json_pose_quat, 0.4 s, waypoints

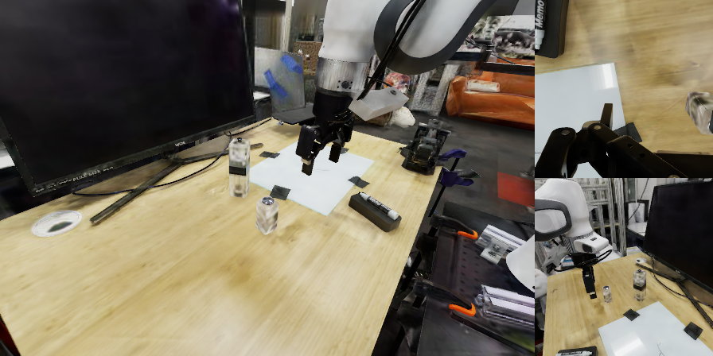R 457 127 149, 3 0 -100, 22 98 1, 88. Camera 281 606 416, 46 -72 -52, -82 -57 5
{"arm": {"position": [0.457, 0.127, 0.149], "rotation": [0.013, 0.111, 0.994, 0.004], "gripper": 0.088}}

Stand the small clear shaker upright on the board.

{"arm": {"position": [0.510, 0.180, 0.136], "rotation": [0.002, 0.101, 0.995, 0.001]}}
